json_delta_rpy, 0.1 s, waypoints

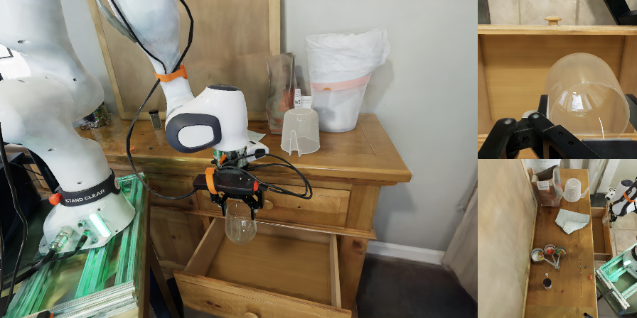R 346 -106 -77, -1 0 -100, -82 57 1, 76. Camera 234 -586 355, 23 85 -47, 95 -31 -10

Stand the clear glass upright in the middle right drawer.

{"arm": {"position": {"x": 14.8, "y": 0.6, "z": -62.3}, "rotation": {"roll": 0.0, "pitch": -0.9, "yaw": -0.2}, "grip": 0.42}}
